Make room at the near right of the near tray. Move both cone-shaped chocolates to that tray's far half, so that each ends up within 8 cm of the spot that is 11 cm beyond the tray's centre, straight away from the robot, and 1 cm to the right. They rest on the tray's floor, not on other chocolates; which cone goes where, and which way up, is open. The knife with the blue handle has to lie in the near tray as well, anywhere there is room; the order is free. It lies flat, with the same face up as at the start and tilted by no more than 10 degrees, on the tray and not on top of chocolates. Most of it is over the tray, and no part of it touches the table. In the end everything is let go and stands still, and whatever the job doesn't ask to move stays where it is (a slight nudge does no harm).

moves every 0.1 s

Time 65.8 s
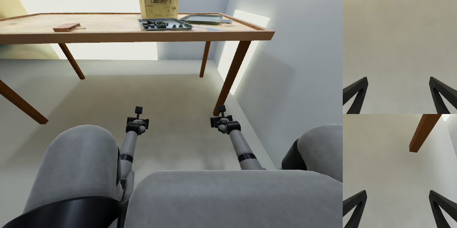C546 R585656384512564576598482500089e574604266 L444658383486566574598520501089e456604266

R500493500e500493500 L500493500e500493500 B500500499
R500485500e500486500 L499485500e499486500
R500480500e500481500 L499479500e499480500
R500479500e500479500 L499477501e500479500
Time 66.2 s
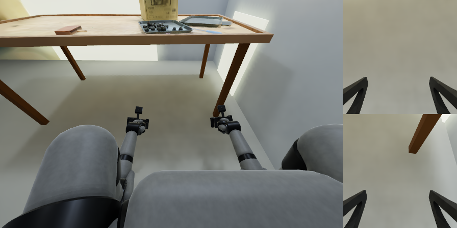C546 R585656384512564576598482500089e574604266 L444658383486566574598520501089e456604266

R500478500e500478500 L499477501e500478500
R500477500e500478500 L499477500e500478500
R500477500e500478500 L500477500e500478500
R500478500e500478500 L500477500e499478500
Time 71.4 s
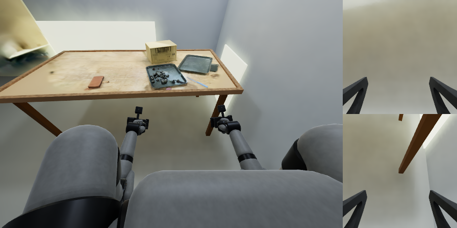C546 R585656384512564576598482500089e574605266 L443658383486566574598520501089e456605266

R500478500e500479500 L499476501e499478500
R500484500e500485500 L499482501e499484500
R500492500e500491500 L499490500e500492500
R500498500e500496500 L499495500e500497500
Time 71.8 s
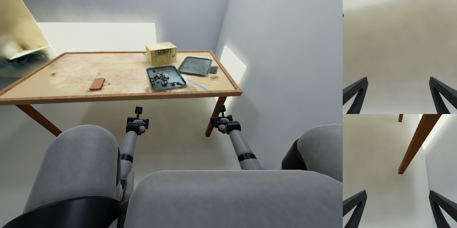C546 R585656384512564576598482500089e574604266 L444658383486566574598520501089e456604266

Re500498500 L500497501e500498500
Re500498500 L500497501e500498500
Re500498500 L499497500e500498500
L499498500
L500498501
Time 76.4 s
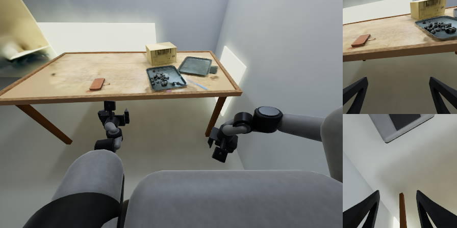C546 R552624310497600494411500545052e620538262 L427609364486516598598515512089e456610234

R500494504504493498500 L499494498
R499493507505493498494 L498494498502500500500
R496496499503491499494 L497493497
R496497497503490498500 L497492497503500500500
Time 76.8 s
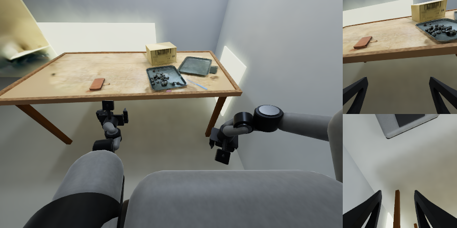C546 R552623311499600498407500537046e619536262 L426606363485514598598515513089e456609233

R496496496503489498500e496489505 L499493497
R496496497502492498500e495487505 L500495497
R499494506503496499500 L500497498
R501495511504498499500
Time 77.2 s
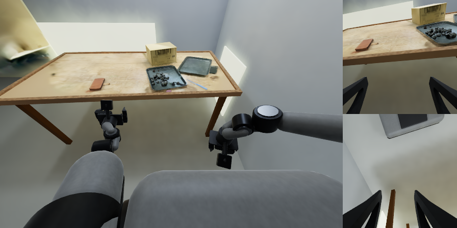C546 R550622308501600498404501529046e618533263 L426605363485512598598516513089e456609232

R500498505
R500499504
R499499504
R499499503
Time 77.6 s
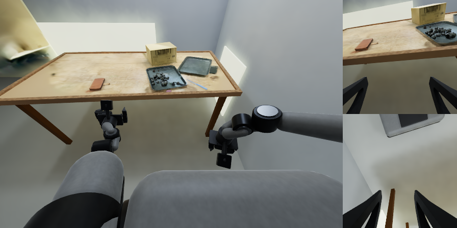C546 R550622309501600499404501528046e618533263 L426605363485512598598515513089e456609232

R500498502
R501498501
R501499501
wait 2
B505501500
B510502500
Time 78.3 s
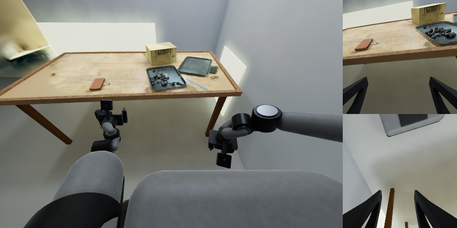C546 R550622309501600500404501528046e618534264 L426605363485512598598515513089e456609232

B514503500
B518504500
B519504500
B519504500
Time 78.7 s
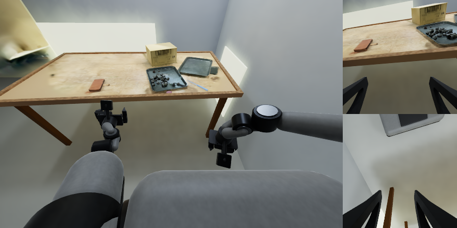C546 R550622309501600500404501528046e618534263 L426605363485512598598515513089e456609232

B519504500
B519505500
B519505500
B519505500
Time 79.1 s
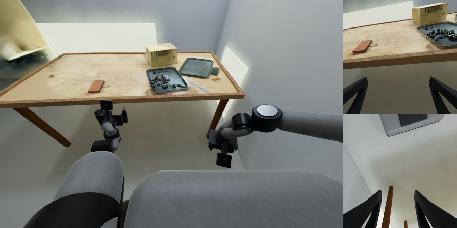C546 R550622309501600500404501528046e618534263 L426605363485512598598515513089e456609232

B519504500
B519504500
B519504500
B519505500
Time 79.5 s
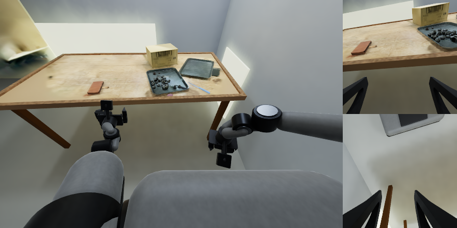C546 R550622309501600500404501528046e618534263 L426605363485512598598515513089e456609232

B519505500
B519505500
B519504500
B519504500
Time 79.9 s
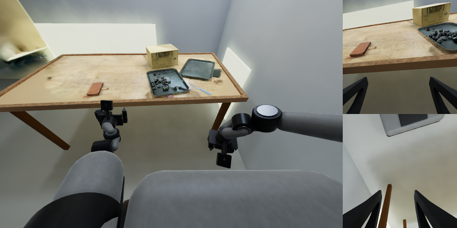C546 R550622309501600500404501528046e618534263 L426605363485512598598515513089e456609232

B519504500
B519505500
B519505500
B519505500
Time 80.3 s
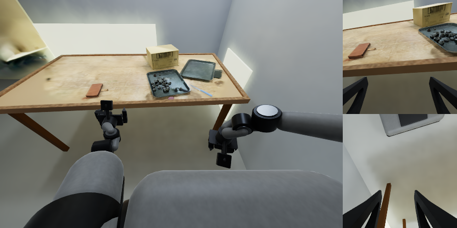C546 R550622309501600500404501528046e618534263 L426605363485512598598515513089e456609232

B519505500
B519504500
B519504500
B519504500
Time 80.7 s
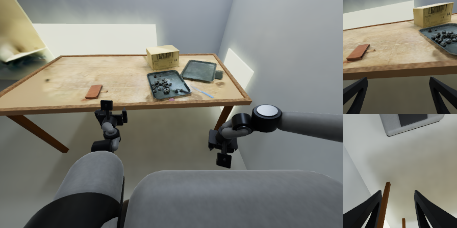C546 R550622309501600500404501528046e618534263 L426605363485512598598515513089e456609232

B519504500
B519505500
B518505500
B518505499
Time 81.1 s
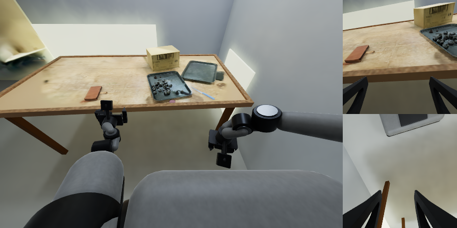C546 R550622309501600500404501528046e618534263 L426605363485512598598515513089e456609232

B518505500
B519504500
B519504500
B519504500
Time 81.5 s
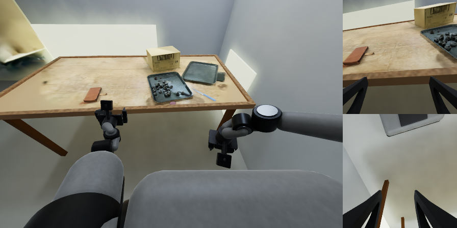C546 R550622309501600500404501528046e618534263 L426605363485512598598515513089e456609232

B519504500
B519505500
B519505500
B519505500
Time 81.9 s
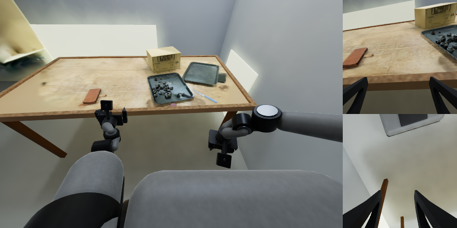C546 R550622309501600500404501528046e618534263 L426605363485512598598515513089e456609232

B519505500
B519504500
B519504500
B519504500
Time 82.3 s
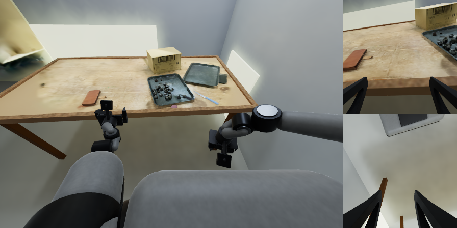C546 R550622309501600500404501528046e618534263 L426605363485512598598515513089e456609232

B519505500
B519505500
B519505500
B519504500
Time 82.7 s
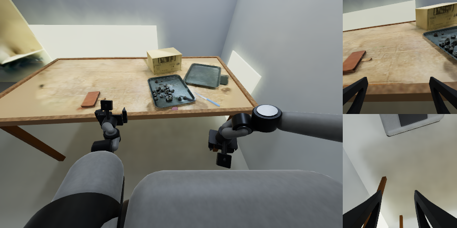C546 R550622309501600500404501528046e618534263 L426605363485512598598515513089e456609232

B519504500
B519504500
B519505500
B519505500
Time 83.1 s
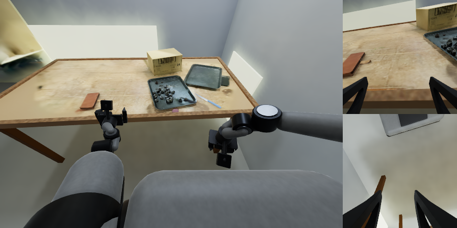C546 R550622309501600500404501528046e618534263 L426605363485512598598515513089e456609232

B519505500
B519505500
B519504500
B519504500
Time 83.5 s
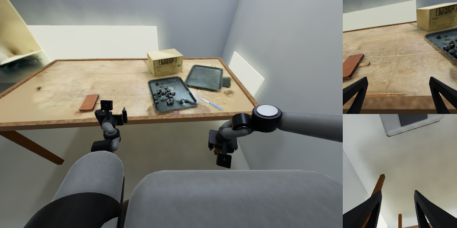C546 R550622309501600500404501528046e618534263 L426605363485512598598515513089e456609232

B519504500
B519504500
B519505500
B519505500
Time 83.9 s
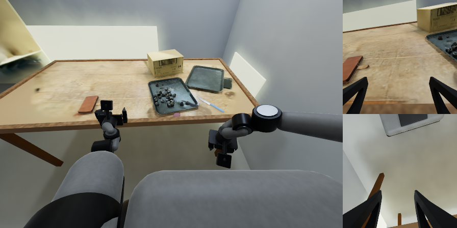C546 R550622309501600500404501528046e618534263 L426605363485512598598515513089e456609232

B519505500
B519505500
B519504500
B519504500
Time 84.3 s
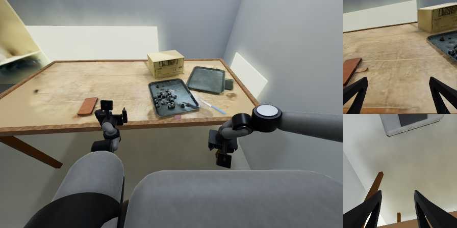C546 R550622309501600500404501528046e618534263 L426605363485512598598515513089e456609232

B519504500
B519504500
B519505500
B519505500
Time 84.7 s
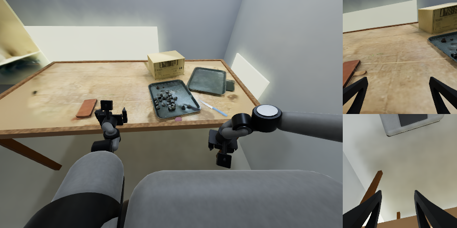C546 R550622309501600500404501528046e618534263 L426605363485512598598515513089e456609232

B519505500
B519505500
B519504500
B519504500
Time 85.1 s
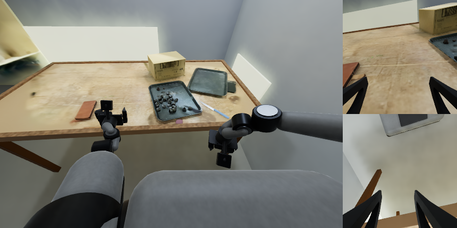C546 R550622309501600500404501528046e618534263 L426605363485512598598515513089e456609232

B519504500
B519505500
B519505500
B519505500
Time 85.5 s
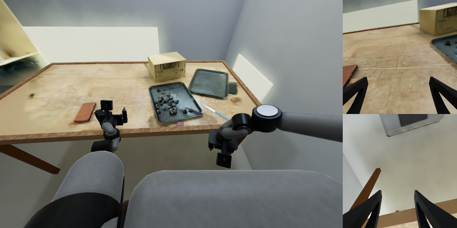C546 R550622309501600500404501528046e618534263 L426605363485512598598515513089e456609232

B519504499
B519504500
B519504500
B519505500
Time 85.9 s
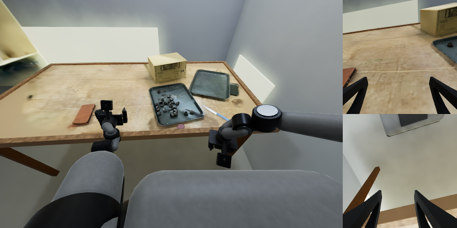C546 R550622309501600500404501528046e618534263 L426605363485512598598515513089e456609232

B519505500
B519505500
B519504500
B519504500
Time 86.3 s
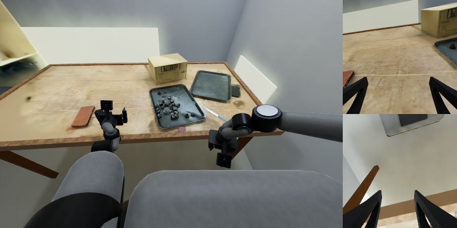C546 R550622309501600500404501528046e618534263 L426605363485512598598515513089e456609232

B519504500
B519505500
B519505500
B519505500
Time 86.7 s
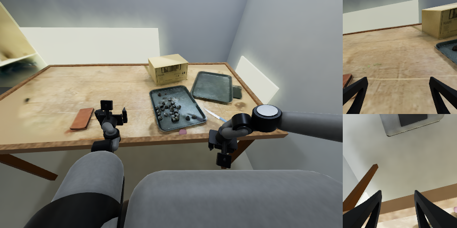C546 R550622309501600500404501528046e618534263 L426605363485512598598515513089e456609232

B519504500
B519504500
B519504500
B519505500
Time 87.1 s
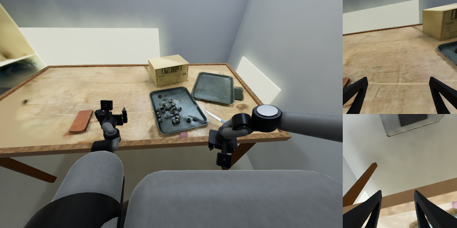C546 R550622309501600500404501528046e618534263 L426605363485512598598515513089e456609232

B519505500
B519505500
B519505500
B518504500
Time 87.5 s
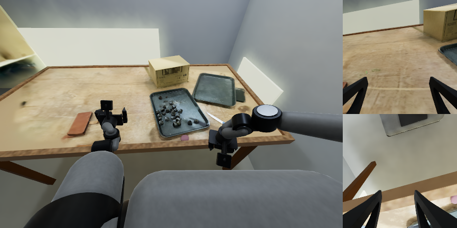C546 R550622309501600500404501528046e618534263 L426605363485512598598515513089e456609232

B519504500
B519504500
B519505500
B519505500
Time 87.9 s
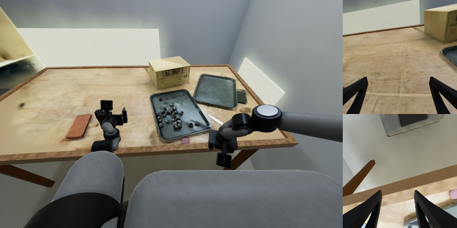C546 R550622309501600500404501528046e618534263 L426605363485512598598515513089e456609232

B519505500
B519504500
B519504500
B519504500
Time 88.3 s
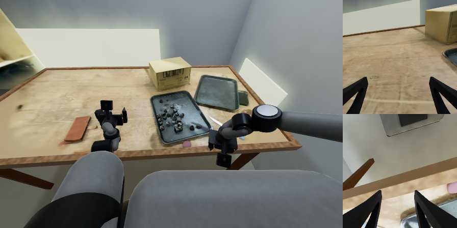C546 R550622309501600500404501528046e618534263 L426605363485512598598515513089e456609232

B519505500
B519505500
B519505500
B519504500
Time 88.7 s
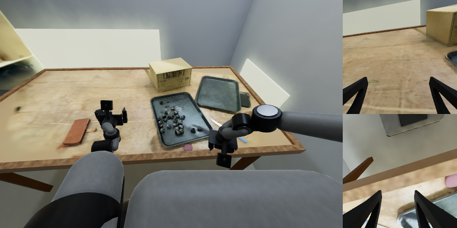C546 R550622309501600500404501528046e618534263 L426605363485512598598515513089e456609232

B519504500
B519504500
B519505500
B519505500
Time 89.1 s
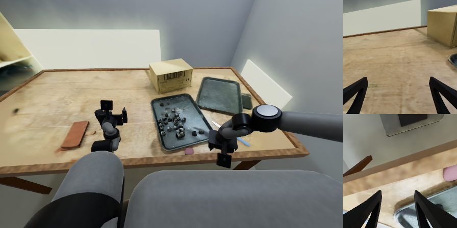C546 R550622309501600500404501528046e618534263 L426605363485512598598515513089e456609232

B519505500
B519505500
B519504500
B518504500
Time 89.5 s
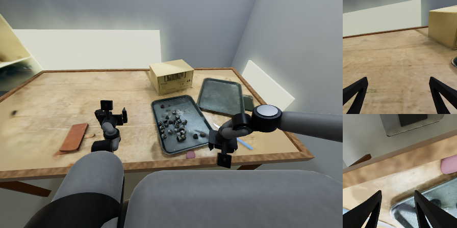C546 R550622309501600500404501528046e618534263 L426605363485512598598515513089e456609232

B518504500
B519504500
B519505500
B519505500
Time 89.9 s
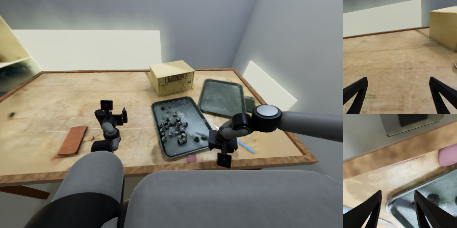C546 R550622309501600500404501528046e618534263 L426605363485512598598515513089e456609232

B519505500
B519505500
B519504500
B519504500
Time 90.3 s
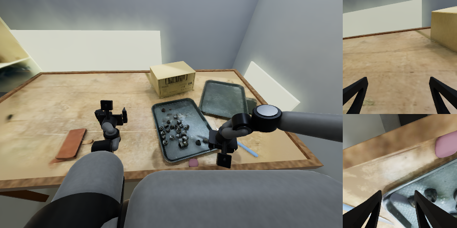C546 R550622309501600500404501528046e618534263 L426605363485512598598515513089e456609232

B519504500
B519504500
B519505500
B519505500
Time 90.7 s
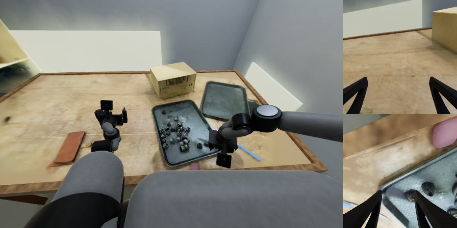C546 R550622309501600500404501528046e618534263 L426605363485512598598515513089e456609232

B519505500
B519505500
B519504500
B519504500
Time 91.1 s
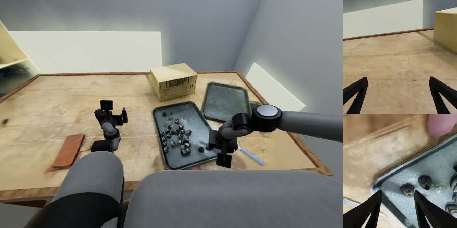C546 R550622309501600500404501528046e618534263 L426605363485512598598515513089e456609232

B519504500
B519505500
B514504500
B509503500
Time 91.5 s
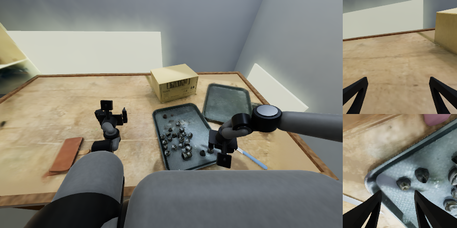C546 R550622309501600500404501528046e618534263 L426605363485512598598515513089e456609232

hold
hold
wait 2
R499502502500503500500
R499504503500506500500
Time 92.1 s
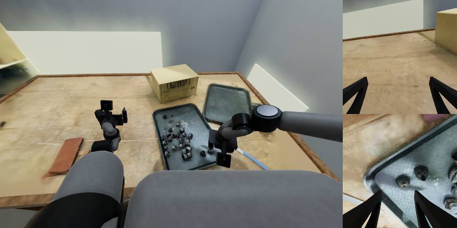C546 R550622310501600500405501530046e618534263 L426605363485512598598515513089e456609232

R499505503499506500500
R498506502499506501500
R499507502499507500500e496496506
R499507501499506500500e495494506
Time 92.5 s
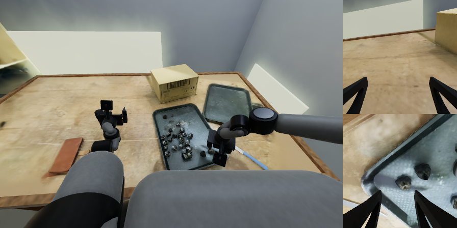C546 R551626310502600499408502538046e617535265 L426605363485512598598515513089e456609232

R497503505501506501500
R497500510502507501500
R497503504500506501500
R497504502499506501500
